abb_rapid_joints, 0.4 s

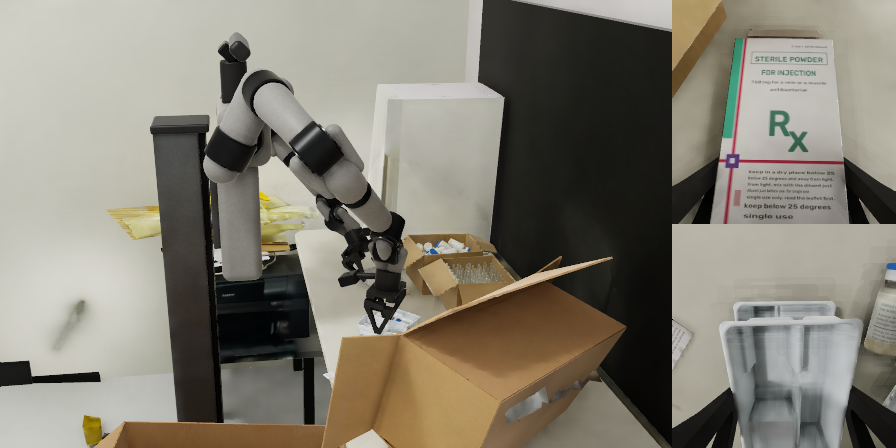R joints -62 61 -95 -103 -36 -15 -49, 286 -226 61, -9 0 -100, 49 87 -5, 63. L joints -16 68 -59 -107 25 -2 -18, 341 135 20, 31 -68 -67, -91 -42 0, 69. Camera -59 -1743 866, 15 93 -34, 99 -16 0
T_ROB_R: MoveAbsJ [-61.6,61.2,-94.5,-103.0,-36.3,-15.5,-48.8], vmax, fine, tool0;
T_ROB_R: g_MoveTo 62.8;
T_ROB_L: MoveAbsJ [-15.9,68.1,-58.6,-106.8,24.8,-1.9,-18.2], vmax, fine, tool0;
T_ROB_L: g_MoveTo 69.5;

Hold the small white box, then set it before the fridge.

T_ROB_R: MoveAbsJ [-61.1,60.6,-94.6,-102.5,-36.3,-15.1,-49.0], vmax, fine, tool0;
T_ROB_R: g_MoveTo 58.1;
T_ROB_L: g_MoveTo 66.8;
